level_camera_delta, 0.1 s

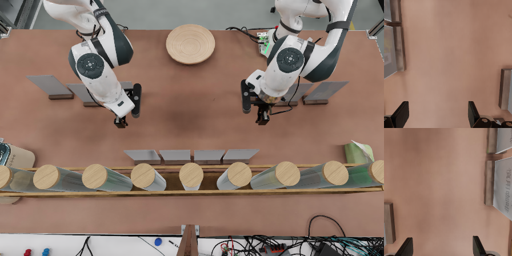R -277 798 352, -3 100 1, 3 1 -100, 75. L 274 799 365, 4 100 2, 1 -2 100, 76. Camera 1046, 0 94 35, 100 0 0

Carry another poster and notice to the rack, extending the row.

R483500547499502496501 L514500543498498505499
